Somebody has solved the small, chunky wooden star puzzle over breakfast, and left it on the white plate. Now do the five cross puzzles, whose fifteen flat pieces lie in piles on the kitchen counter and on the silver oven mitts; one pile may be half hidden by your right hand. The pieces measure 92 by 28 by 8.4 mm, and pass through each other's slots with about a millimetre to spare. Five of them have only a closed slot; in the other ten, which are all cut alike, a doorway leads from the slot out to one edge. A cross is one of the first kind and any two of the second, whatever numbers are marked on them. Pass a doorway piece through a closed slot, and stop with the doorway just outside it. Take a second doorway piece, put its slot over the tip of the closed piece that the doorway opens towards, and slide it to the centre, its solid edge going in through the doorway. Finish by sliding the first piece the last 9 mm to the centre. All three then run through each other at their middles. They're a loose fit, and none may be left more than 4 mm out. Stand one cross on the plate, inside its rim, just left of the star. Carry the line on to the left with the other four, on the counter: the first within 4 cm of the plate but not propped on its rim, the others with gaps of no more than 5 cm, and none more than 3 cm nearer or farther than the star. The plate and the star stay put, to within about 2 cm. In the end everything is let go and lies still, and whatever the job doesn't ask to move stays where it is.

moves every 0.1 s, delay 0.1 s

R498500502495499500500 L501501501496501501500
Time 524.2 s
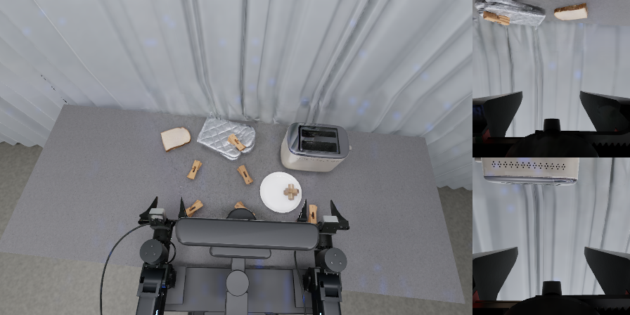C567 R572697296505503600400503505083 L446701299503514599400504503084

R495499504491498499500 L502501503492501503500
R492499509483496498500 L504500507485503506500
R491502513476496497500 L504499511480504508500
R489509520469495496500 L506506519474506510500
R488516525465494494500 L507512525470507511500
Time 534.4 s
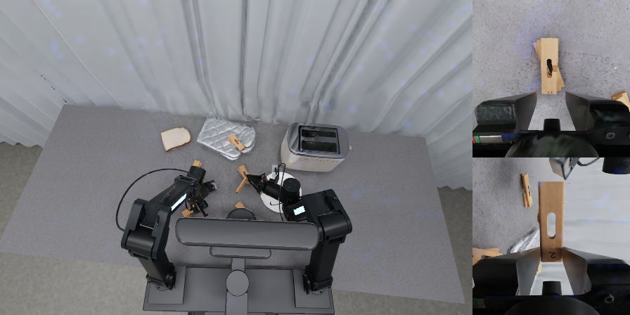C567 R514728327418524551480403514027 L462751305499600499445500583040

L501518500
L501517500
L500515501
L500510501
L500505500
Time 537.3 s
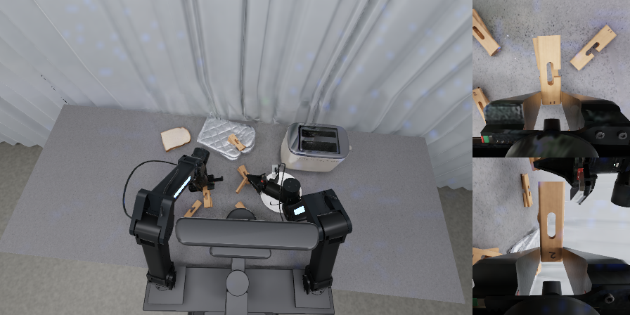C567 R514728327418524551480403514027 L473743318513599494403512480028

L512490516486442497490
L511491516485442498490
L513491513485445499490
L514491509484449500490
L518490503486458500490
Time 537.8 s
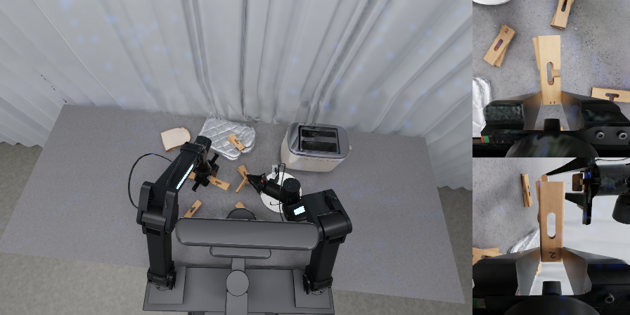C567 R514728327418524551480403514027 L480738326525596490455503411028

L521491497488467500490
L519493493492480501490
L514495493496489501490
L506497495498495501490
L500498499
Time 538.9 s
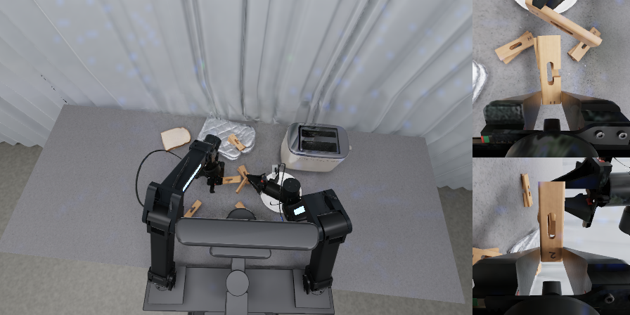C567 R514728327418524551480403514027 L489735324529595487491490401028

hold
hold
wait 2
L497502499502505501490
L494504497503511501490
L489507495506521501490
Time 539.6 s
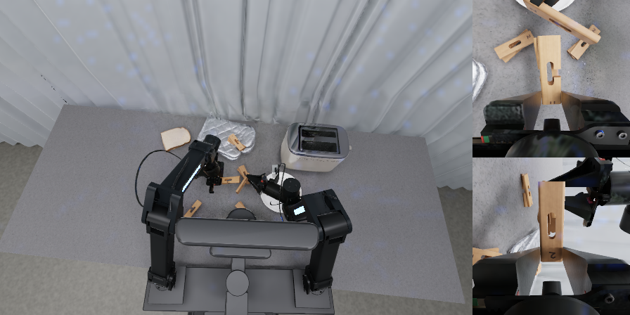C567 R514728327418524551480403514027 L488735324528595487488490401028

L485510494509528501490
L482511493511536501490
L482512492512541501490
L483511491511545501490
L484510491511546501490
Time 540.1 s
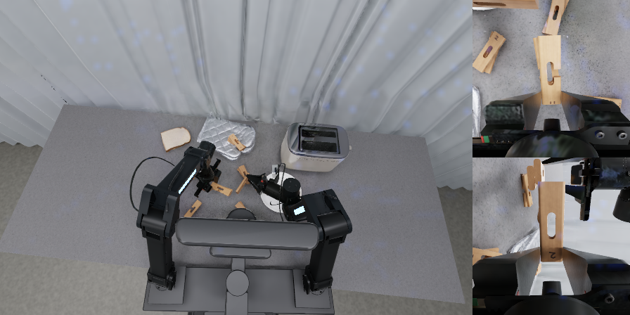C567 R514728327418524551480403514027 L480740319520597487443501418028

L485508492511546501490
L487507492511546501490
L489505492510546500490
L490505492510546500490
L490505493509546501490
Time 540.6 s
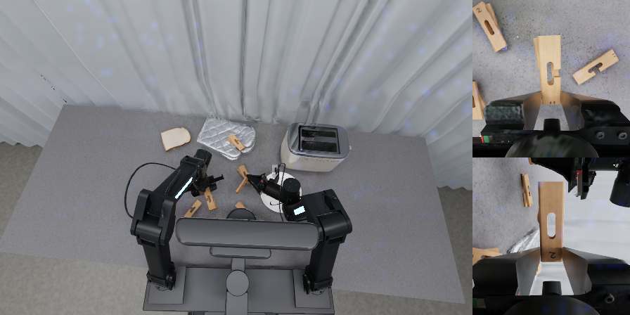C567 R514728327418524551480403514027 L473743313512599490404509475028

L491505493509546501490
L490505493508546501490
L490505493507547502490
L489509493506546502490
L489511493506545502490
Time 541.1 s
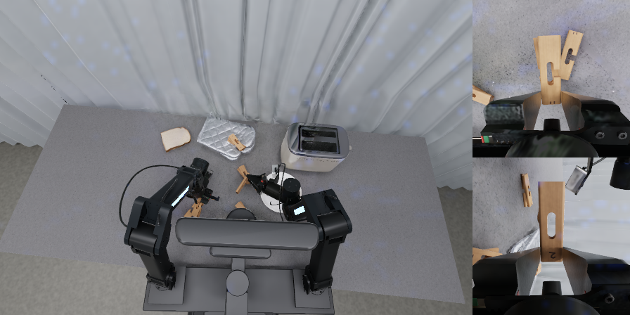C567 R514728327418524551480403514027 L467746307504600494411506545028

L491517495505539502490
L493521497504533502490
L497521500503521500490
L500520501502512499490
L502516502502506499490
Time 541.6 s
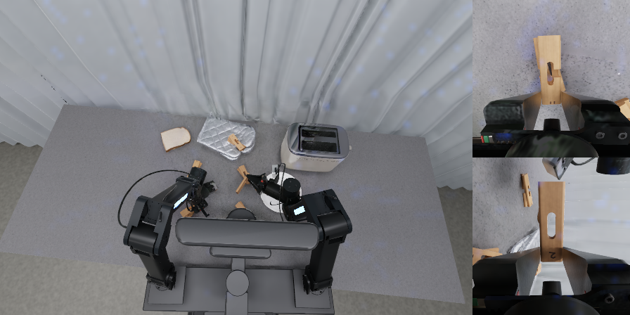C567 R514728327418524551480403514027 L462754304498600498442500581028

L503513502501503499490
L503510503
L503508502
L503506502
L503504501
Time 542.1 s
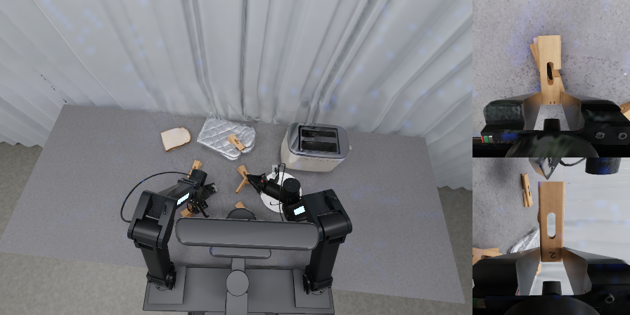C567 R514728327418524551480403514027 L461759305497600499444499583028

L503503500501501498514
L503502500500501498513
L503500501500501498508
L503499501
L503496500
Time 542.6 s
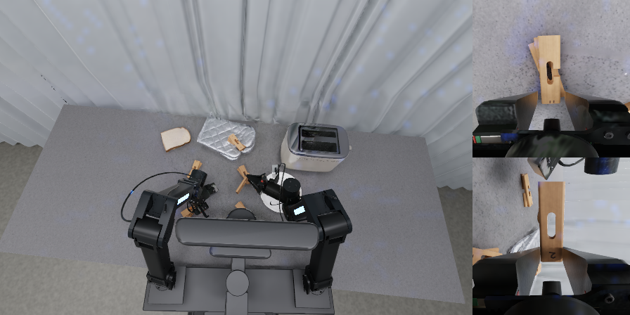C567 R514728327418524551480403514027 L461759305497600499444499583039

L504492500
L504489500
L504488500
L503491500
L504493500
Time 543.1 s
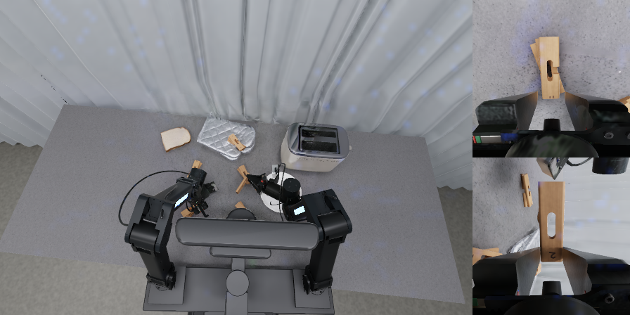C567 R514728327418524551480403514027 L461755305497600499444499583039

L504497499
L504499500
L504500500
L504500500
L504500501
L504500501
L503500501
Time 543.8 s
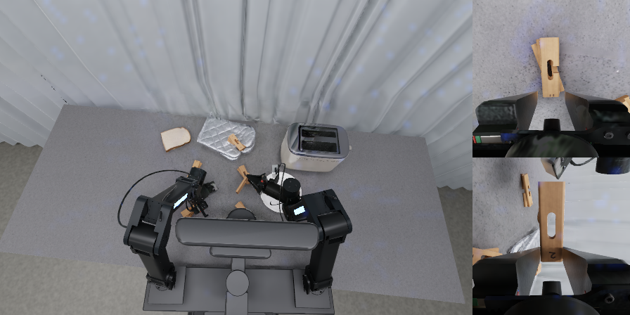C567 R514728327418524551480403514027 L461754305498600499444499583039

L502500501
hold
hold
hold
R499500499 L498505501500498500500
R498500497 L496511501500496500500
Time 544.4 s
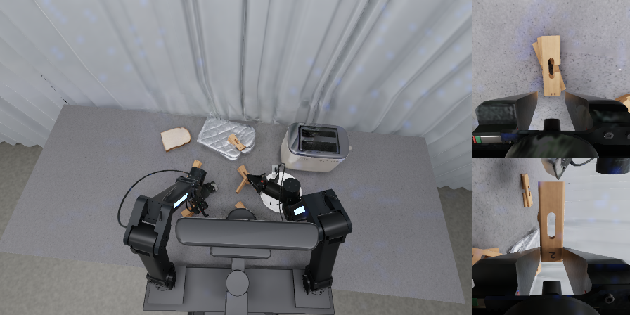C567 R514728327418524551480403514027 L462754305499600499445500583039

R498500498 L497514500500497500500
L498514499
L499510500
L499506500
L499503499
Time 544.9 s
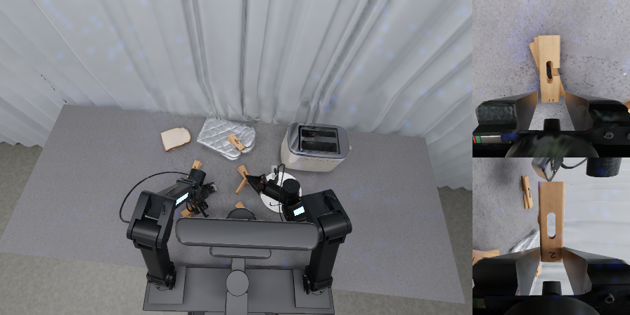C567 R514728326417524551480403514027 L461758305499600499443500582039

L499503498
L499502498
L499502498
L499502498499499500476
L500501499500499500476
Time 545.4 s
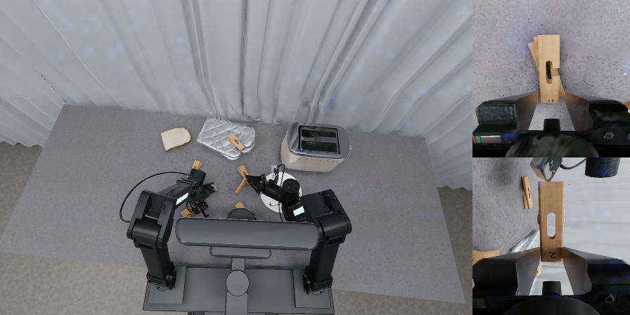C567 R514728326417524551480403514027 L461759305499600500443500582034

L500500499500499500487
L500500499500499500490
L500500499500500500490
L500500499500500500490
L500498499
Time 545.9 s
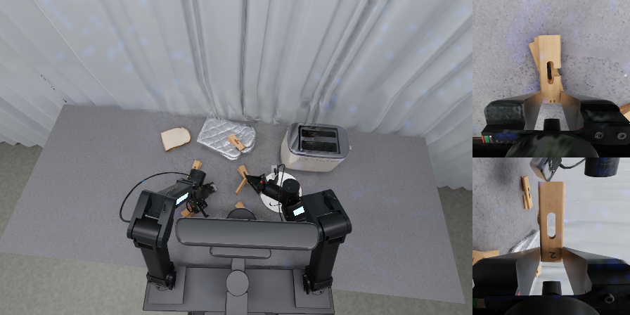C567 R514728326417524551480403514027 L461759305499600500443500582027

L500495500
L500488500
L500483501
L503474506499489499490
L507468509498478498490
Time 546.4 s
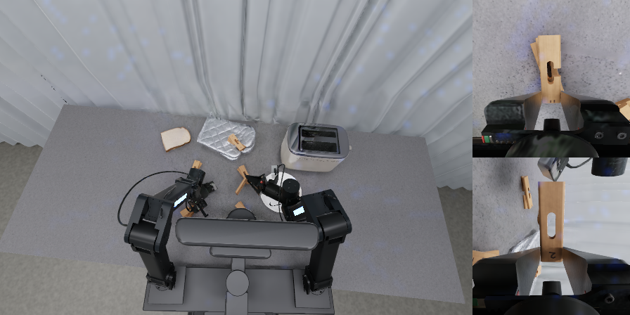C567 R514728326417524551480403514027 L461755305499600500441500581027

L512472513497460496490
L514480516494447494490
L516486518492439494490
L517489518491436495490
L516490518489435496490
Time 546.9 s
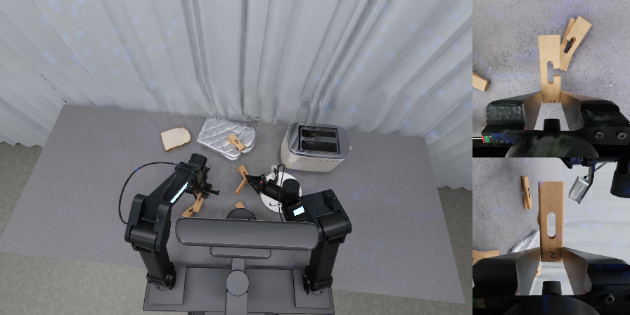C567 R514728326417524551480403514027 L468744314509600496403509522027

L515490519488435496490
L514490518486435497490
L513491518484436498490
L514491516483438499490
L515490513483440500490
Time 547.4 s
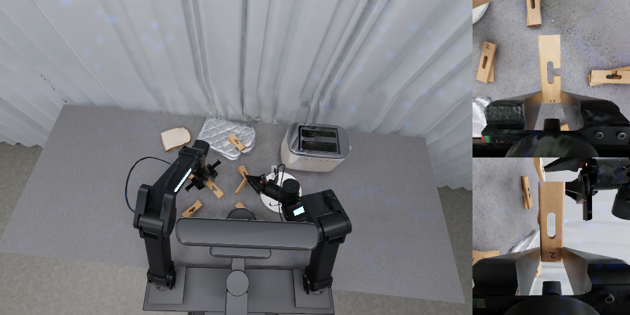C567 R514728326417524551480403514027 L477739323522597491432509428027

L519490506484450501490
L522490500486459501490
L520493494491475501490
L515495492495487501490
L506497495498495502490
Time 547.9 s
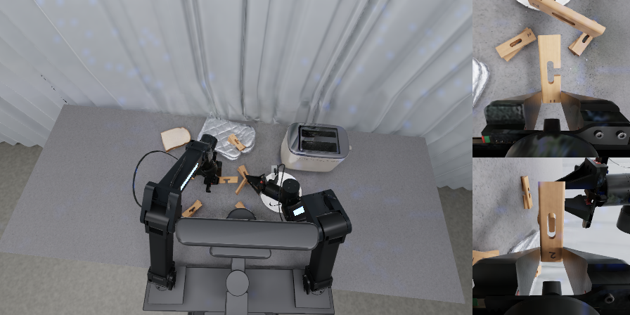C567 R514728326417524551480403514027 L487735325530595488488491401027

L501498499
L497499501
L497499501
L497499501
L497499501
L497499501
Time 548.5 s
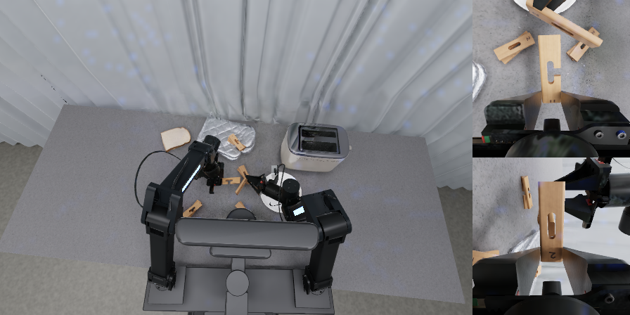C567 R514728326417524551480403514027 L489735324530595487491490401027

L498499500
hold
hold
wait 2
L499500499500502499490
L499500499501504498490
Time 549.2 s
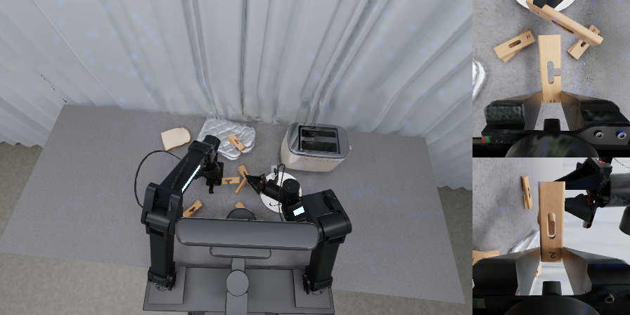C567 R514728326417524551480403514027 L488735324528595487491490401027

L501500498501503499490
L504500497
L506499498
L506499498
L505500498
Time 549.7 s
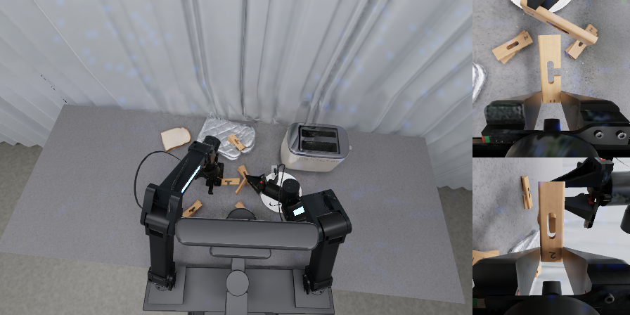C567 R514728326417524551480403514027 L489734323528595487488491401027

L504501498
L504503499
L503504499
L503504499
L503505499
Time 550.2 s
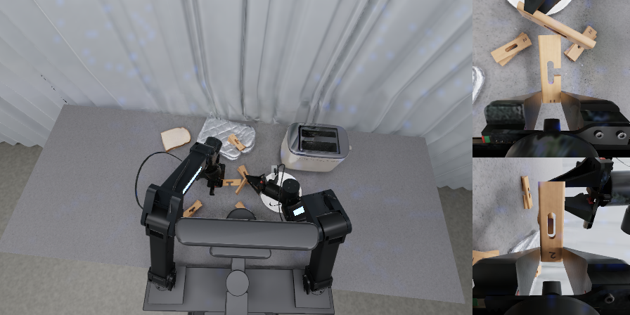C567 R514728326417524551480403514027 L490735322528595488488491401027

L503501500500500501490
L502498500500500503490
L501495500500501504490
L500493499499501504490
L500494498499500503490
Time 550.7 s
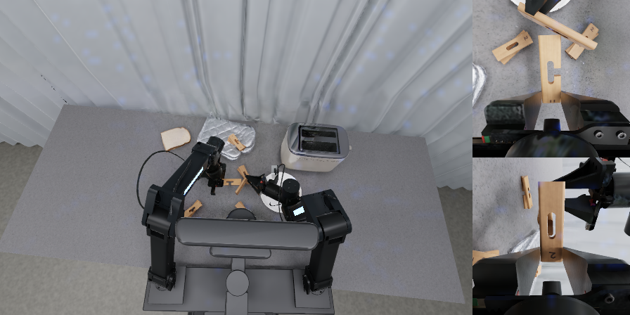C567 R514728326417524551480403514027 L490734323524596489488492401027

L500495497499500503490
L499499495
L498502494
L498503496500503499490
L498503499501506499490
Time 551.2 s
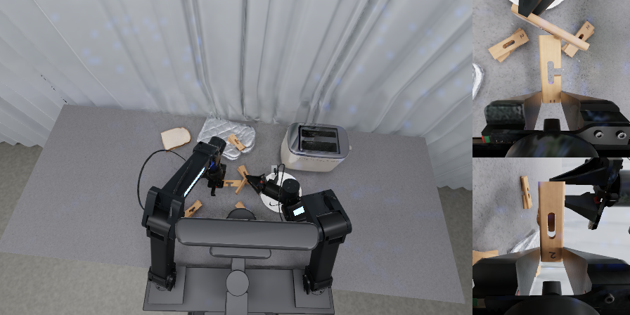C567 R513728326417524551480403513027 L489732321521597488488490401027

L500502502502511499490
L501501505502515498490
L502502506502516498490
L503502505501515498490
L503502503500512499490
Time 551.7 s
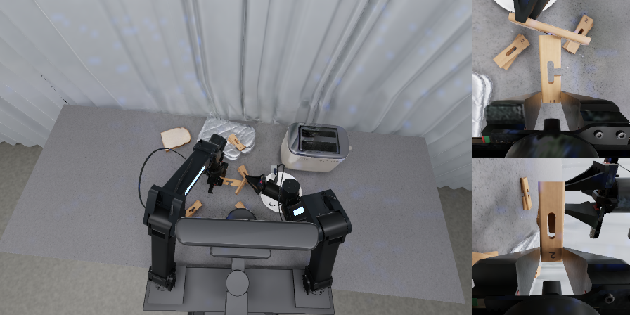C567 R513728326417524550480403513027 L490732324521597489471496405027

L504503501500511499490
L504502501500509499490
L503502501500508499490
L504502501500508499490
L506502501500508499490
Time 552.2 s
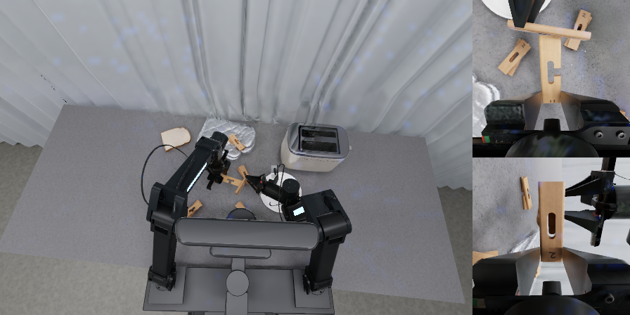C567 R513728326417524551480403513027 L491732327521597489458499409027

L508502501499508499490
L508501501499508499490
L507501499499507499490
L507501499500506498490
L508501499500506498490
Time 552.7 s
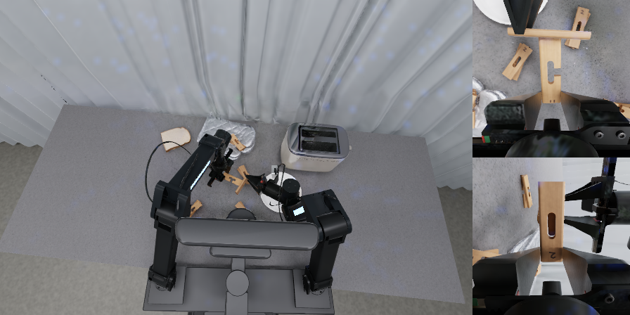C567 R514728326418524551480403514027 L493732328519598489449500414027

L507501499499505498490
L505502499499503499490
L503502499
L502502499
L502502499
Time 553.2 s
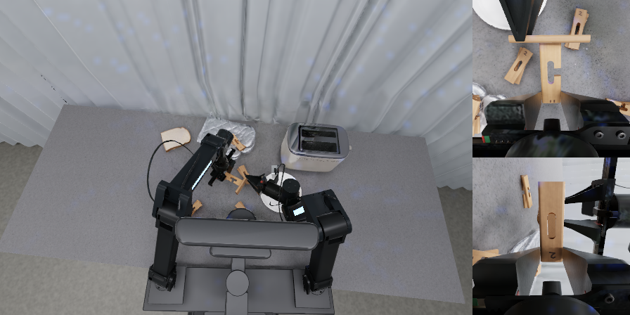C567 R514728326418524551480403514027 L495732328519597488446501416027

L502502499
L502502499
L501502499
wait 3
L505500498499500499490
L510499496499501498490
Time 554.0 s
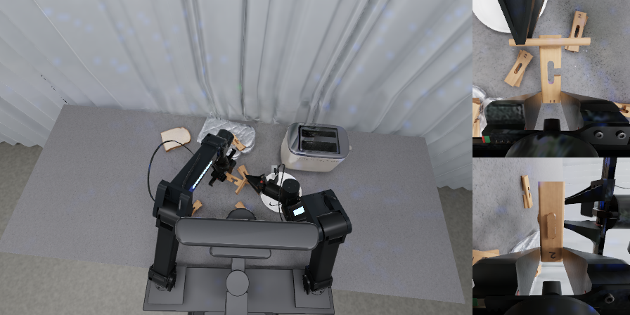C567 R514728326418524551480403514027 L496732328521597487445501416027

L514497493
L515496492
L510496495
L508496496
L508496496
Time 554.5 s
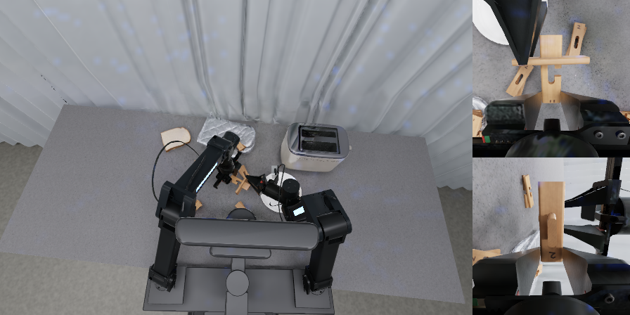C567 R514729326418525551479403514027 L501732325522597486443501418027

L509495496
L506496497
L505496498
L506496497
L507496496
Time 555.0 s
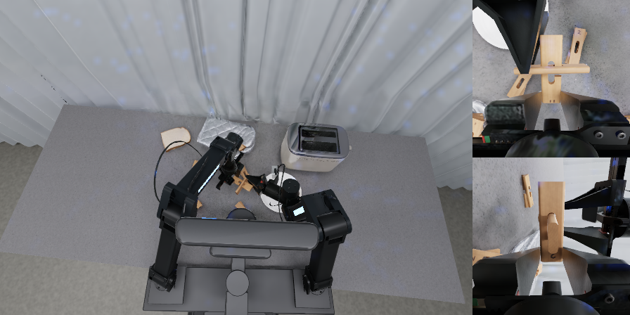C567 R514728326418525552480403514027 L503731324522597486444500417027

L505497496
L503498497
L502498498
L502498497
L502498498
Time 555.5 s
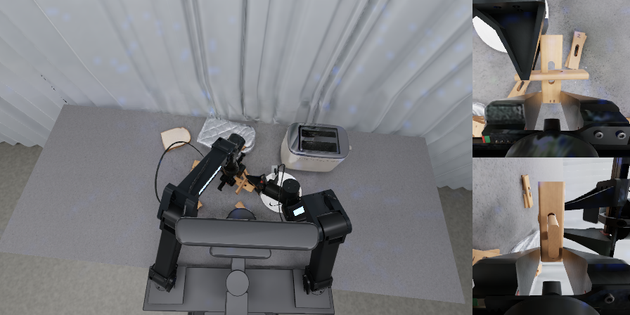C567 R514728326418524551480403514027 L505730322522597486444501417027

L502498499
L501499499
L501499499
L502499499
hold
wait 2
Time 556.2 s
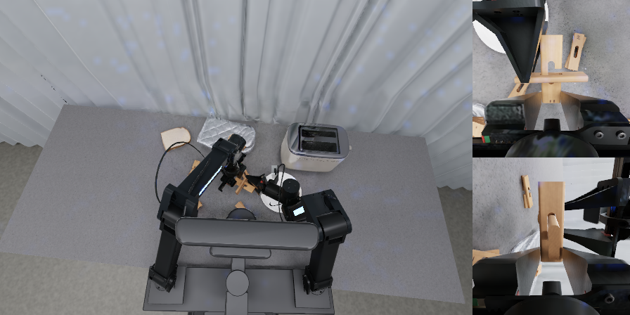C567 R514728326418524551480403514027 L505730322522597486444501417027

hold
L500499500
L501499499
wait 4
L500500500500500500516
L500500501500500500516
L500499501500500500511
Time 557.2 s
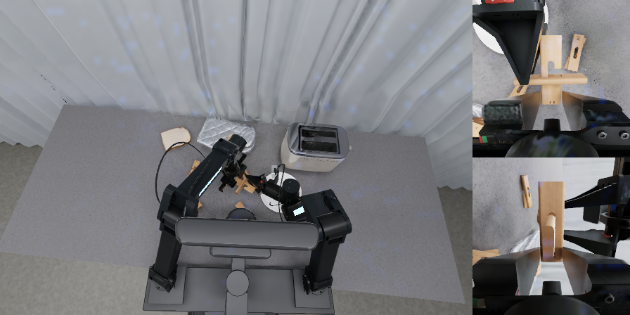C567 R514728326418524551480403513027 L506730322522597486444501417035

R501502499 L499498501
L498496501
L498493501
L497488501
L495484502
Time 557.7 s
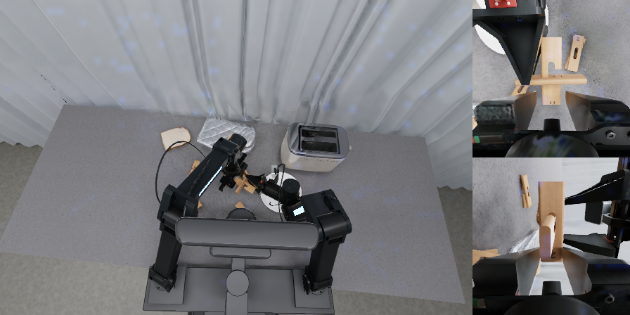C567 R514728326418524551480403513027 L506728322522597486444501417041

L486481511502507500500
L477480519505514500500
R500499503497505503490 L463500530509526502500
R500498506495511506490 L454519536511536505500
R501494509493517509490 L447530539512542506500
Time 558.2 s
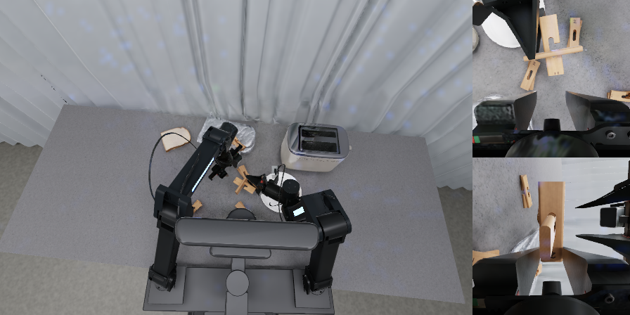C567 R514728326419524553482403516027 L496723331520597490428508431041

R503492510491520512490 L446531540512545506500
R505490510492518513490 L444531538511546507500
R505490508494516512490 L443531534509546508500
R504492505496511509490 L445533528507542508500
R503494503498508507490 L448536525505539507500
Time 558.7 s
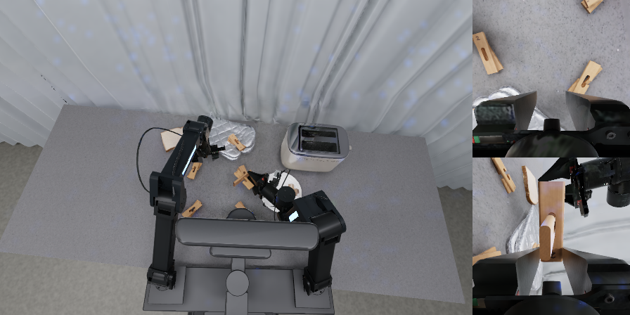C567 R515725330432519571504404529027 L470738348507600495401506491041

R502496502499504504490 L463538518503529505500
R500498501 L476538512502520504500
L489530507502512502500
L497523505502506500500
L499512504
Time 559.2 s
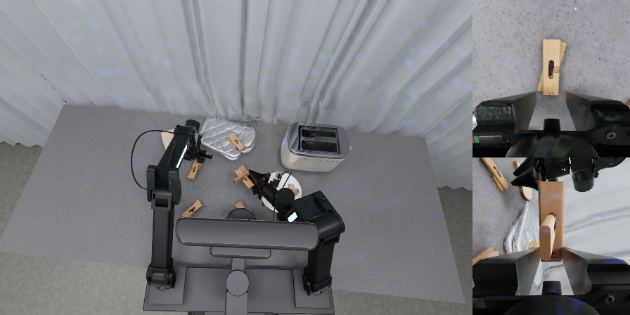C567 R516724330435517574509405530027 L457754353499600497403500525041

L500505503
L500502502
L500502502
L500502502
L500502502
L500502501
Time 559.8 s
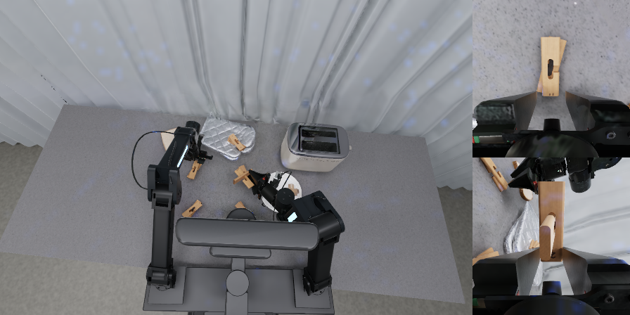C567 R516724330435517574510405530027 L457755354500600499404500526041

hold
hold
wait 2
L500506499
L500511499
L501513499
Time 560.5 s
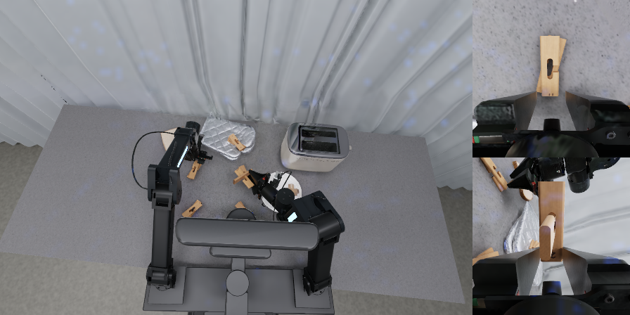C567 R516724330435517574510405530027 L456757354500600499404500527041

L501513500
L501509501
L501505501
hold
hold
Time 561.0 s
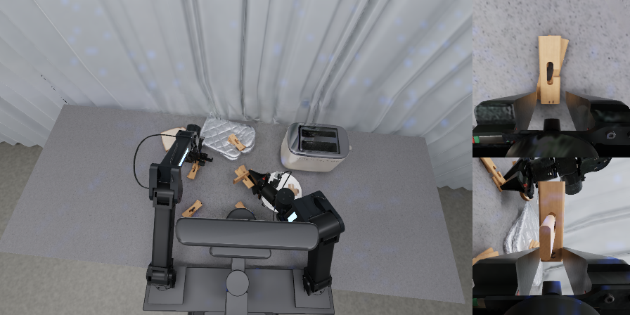C567 R516724330435517574510405530027 L456762354500600499404500527041

hold
hold
L500500500500499500474
L500499500500499500474
L500500500500500500486
L500500500500500500490
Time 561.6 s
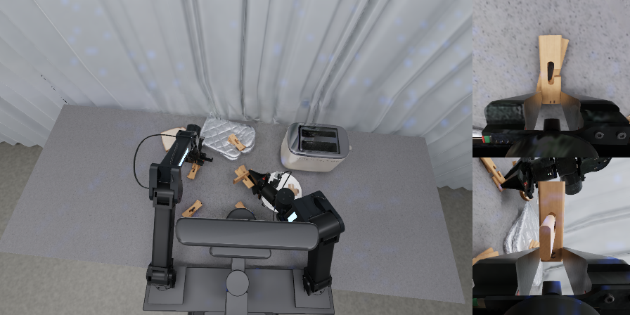C567 R516724330435517574510405530027 L456762354500600499404500527027

L500500500500500500490
L500500500500500500490
L500497500
L500495500
L500488500
L500482500
L505469500502501499490
L510461500504502497490
L523452496509505493490
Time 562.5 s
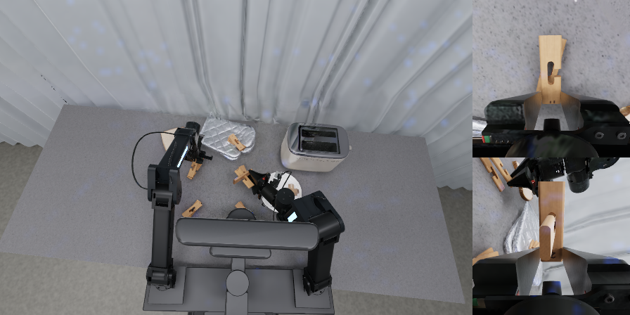C567 R516724330435517574510405530027 L457754354500600500404500527027

L536449492512508489490
L545447489516511486490
L547448487518512485490
L545452480519514484490
L543453475519514484490
